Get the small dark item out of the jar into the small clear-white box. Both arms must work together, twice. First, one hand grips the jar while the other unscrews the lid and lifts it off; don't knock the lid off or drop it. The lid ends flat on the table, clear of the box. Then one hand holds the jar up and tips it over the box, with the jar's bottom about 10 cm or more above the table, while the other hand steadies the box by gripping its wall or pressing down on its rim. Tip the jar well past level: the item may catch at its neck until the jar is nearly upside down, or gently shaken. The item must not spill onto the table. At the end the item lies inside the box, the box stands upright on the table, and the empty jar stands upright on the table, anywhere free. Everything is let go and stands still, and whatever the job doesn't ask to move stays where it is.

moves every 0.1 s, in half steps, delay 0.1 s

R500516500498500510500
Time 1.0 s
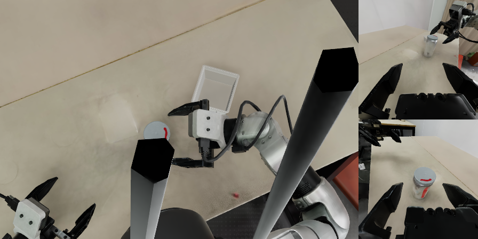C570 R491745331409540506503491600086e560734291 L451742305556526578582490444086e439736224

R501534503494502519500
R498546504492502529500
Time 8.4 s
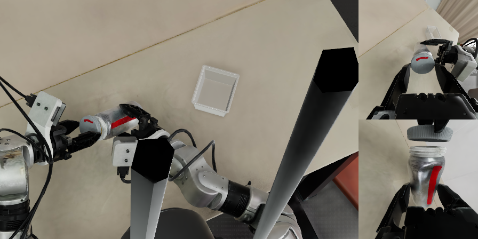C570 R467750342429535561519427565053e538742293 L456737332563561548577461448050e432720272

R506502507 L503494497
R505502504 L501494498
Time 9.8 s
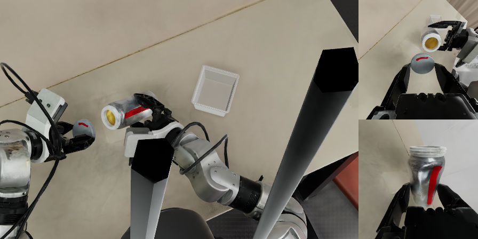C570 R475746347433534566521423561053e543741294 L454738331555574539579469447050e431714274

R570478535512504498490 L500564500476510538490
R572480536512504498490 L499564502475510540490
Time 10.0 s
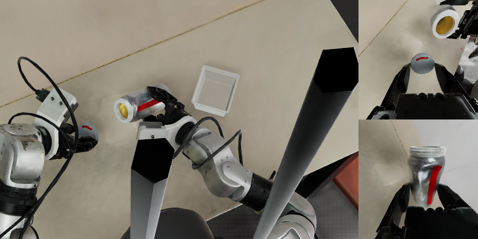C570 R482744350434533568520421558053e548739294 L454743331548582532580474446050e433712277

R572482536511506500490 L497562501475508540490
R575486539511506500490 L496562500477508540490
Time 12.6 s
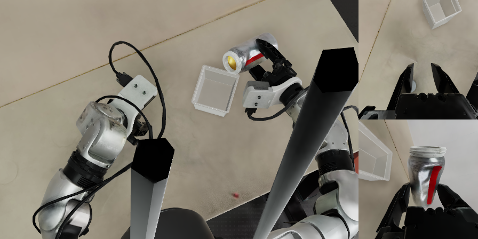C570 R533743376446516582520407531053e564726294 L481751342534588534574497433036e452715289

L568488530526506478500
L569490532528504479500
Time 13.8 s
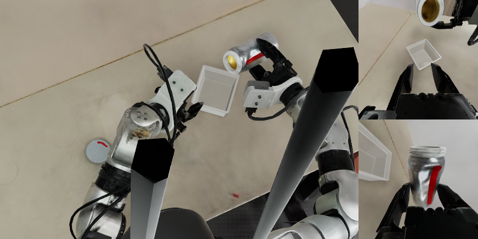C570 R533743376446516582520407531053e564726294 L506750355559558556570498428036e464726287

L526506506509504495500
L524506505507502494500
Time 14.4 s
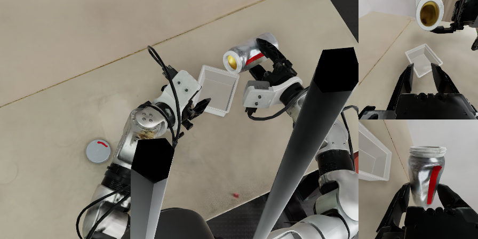C570 R533743376446516582520407531053e564726294 L509752357562552559569499428036e467727286

L514496497
L515496495
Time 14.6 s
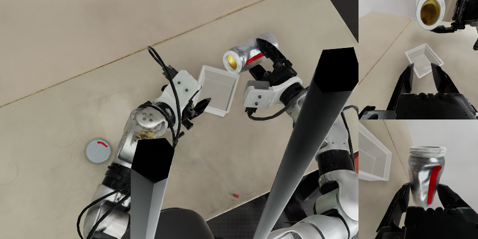C570 R533743376446516582520407531053e564726294 L509752358562551559569499428036e467727287

L515498495
L512498496
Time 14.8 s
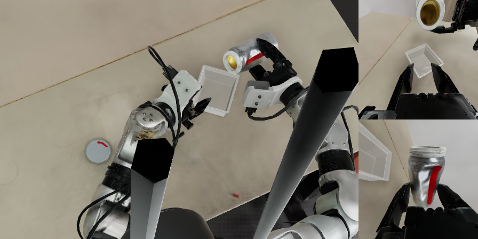C570 R533743376446516582520407531053e564726294 L510752358562551559569499428036e467727287

L510498496
L508500497
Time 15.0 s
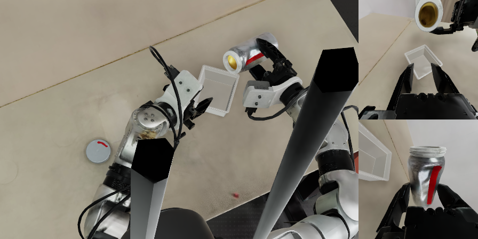C570 R533743376446516582520407531053e564726294 L510752357563551559569500427036e467727287

L505502498
hold
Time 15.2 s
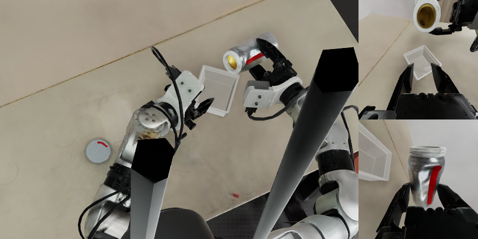C570 R533743376446516582520407531053e564726294 L511751357563551559568500427036e467727287

hold
hold
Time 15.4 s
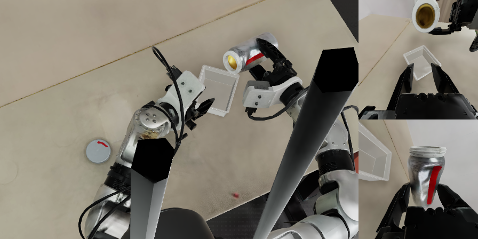C570 R533743376446516582520407531053e564726294 L511751357563551559568500427036e467727287

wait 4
L501512503
L501526507
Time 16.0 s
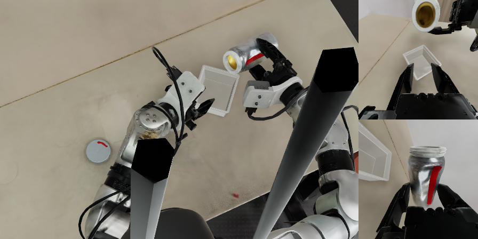C570 R533743376446516582520407531053e564726294 L511752357563551559568500427036e468727287

R498500499506500492490 L503532508
R496502498511498483490 L501530507
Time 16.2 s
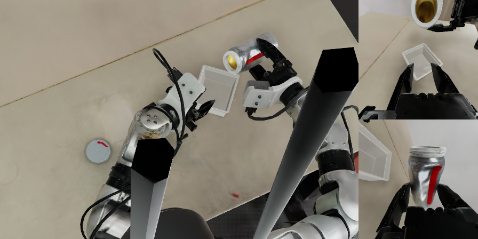C570 R533743376446516582520407531053e564726294 L512755357563551558568499427036e469726287

R492502499518496471490 L498524504
R487508495521492463490 L495522502
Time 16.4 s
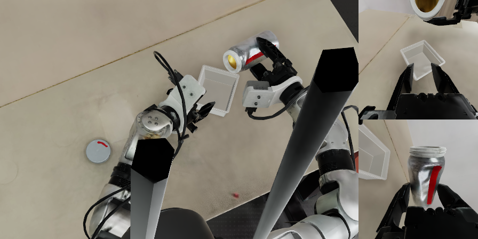C570 R533742376446515583515405527053e565726294 L512758358563551558568500427036e470726287

R485506494525492460490 L494518500
R483506493526492459490 L492518499
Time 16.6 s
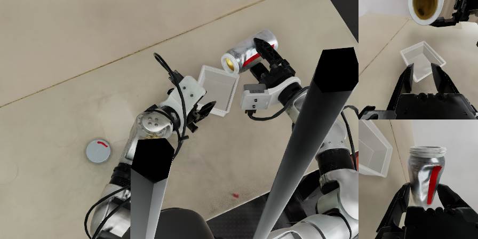C570 R532742376446515583508403523053e565726294 L512758358564549559568501426036e470726287

R485504494526492457490 L491518496494498504500
R487504495526492457490 L491518496494498504500
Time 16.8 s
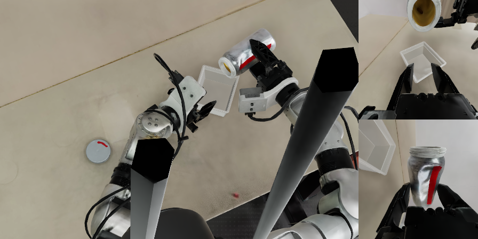C570 R531742376446515583493401513053e566725294 L513758358565548559567501426036e470726287

R487504495526494457490 L491518496494498504500
R485504494526494459490 L491518496494498504500
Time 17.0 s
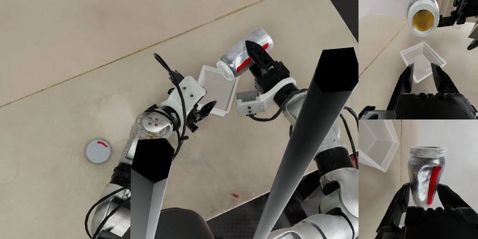C570 R530742376446515583481402505053e566724294 L513758358565548559567501426036e470726287

R484502491526492459490 L491516496494496504500
R484498491526492459490 L491514496495496502500
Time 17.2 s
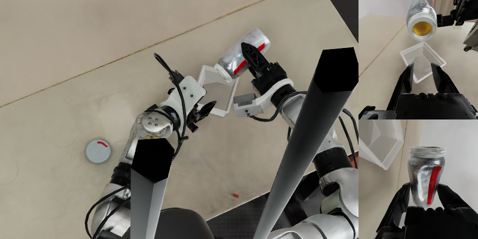C570 R529742375446516583469405498053e566724294 L513758358565548559567501426036e470726287

R482498491526492457490 L491514496495498502500
R482496491528492458490 L493514497
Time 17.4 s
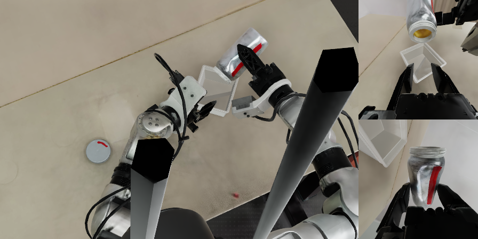C570 R528742375446516583461408492053e567723294 L513758358564548560567501426036e470726287

R480498490528494458490 L493514497
R480498490527494459490 L493514497495498502500
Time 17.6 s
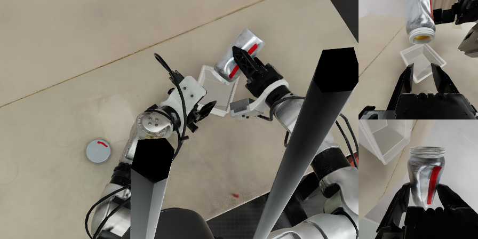C570 R526741374446516582449416482053e567723293 L513758358565548559567501426036e470726287

R479496487526494457490 L493514497495496502500
R479494487526494457490 L493514497495496502500
